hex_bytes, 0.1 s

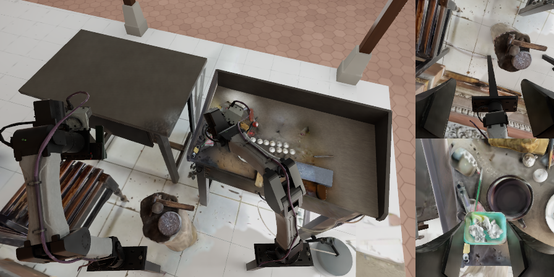R 58 851 566, 15 63 76, 87 28 -41, 52. L -377 670 351, 1 88 48, 100 -1 1, 87. Camera 987, 0 85 52, 100 0 0

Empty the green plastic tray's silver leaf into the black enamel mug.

800800800800800800E04800800800800800800000
